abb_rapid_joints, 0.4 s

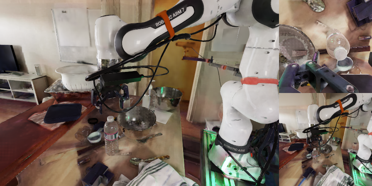R joints 22 0 1 -120 0 120 57, 498 219 235, -1 1 -100, 55 83 0, 88. Camera 208 626 522, 35 -86 -38, -92 -40 4
MoveAbsJ [22.1,-0.1,1.4,-119.7,-0.1,119.5,56.6], vmax, fine, tool0;
g_MoveTo 88.0;

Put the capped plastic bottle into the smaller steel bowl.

MoveAbsJ [22.6,1.0,1.0,-118.2,-1.2,119.7,58.8], vmax, fine, tool0;
